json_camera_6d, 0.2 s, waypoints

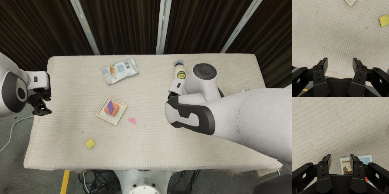R 175 58 825, 0 41 91, 47 -81 36, 39. L -408 34 737, 2 41 91, 28 87 -39, 51. Camera 850, -1 -41 -91
{"right": {"position": [0.175, 0.058, 0.825], "rotation": [-0.884, -0.424, 0.194, 0.467, -0.806, 0.364], "gripper": 0.039}, "left": {"position": [-0.408, 0.034, 0.737], "rotation": [0.959, -0.265, 0.102, 0.283, 0.874, -0.394], "gripper": 0.051}}

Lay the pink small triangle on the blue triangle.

{"right": {"position": [0.144, 0.062, 0.822], "rotation": [-0.877, -0.435, 0.206, 0.481, -0.800, 0.358], "gripper": 0.039}, "left": {"position": [-0.408, 0.034, 0.737], "rotation": [0.959, -0.265, 0.102, 0.284, 0.874, -0.396], "gripper": 0.051}}
